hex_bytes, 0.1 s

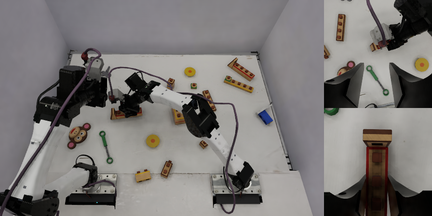R -163 935 500, -70 71 -12, -17 0 99, 32. L -226 668 431, 16 64 75, 98 1 -22, 46. Camera 965, 1 87 49, 100 -1 0

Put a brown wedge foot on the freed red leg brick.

7F480280B80280B804FFF800800800800800800832
